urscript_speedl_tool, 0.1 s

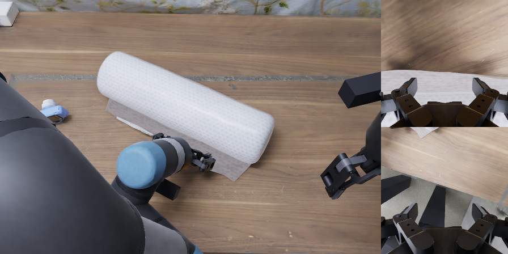R 248 493 213, -1 100 -3, 96 2 28, 85. L 2 776 425, 31 78 54, -87 0 49, 85. Camera 790, 0 85 53, 100 0 0

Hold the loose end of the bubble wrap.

speedl(in_tool([0.000, 0.000, 0.000, 0.00, 0.00, 0.00]), a=5) # right
rq_move(0) # right
speedl(in_tool([-0.009, -0.018, -0.012, 0.02, -0.04, 0.00]), a=5) # left
rq_move(0) # left
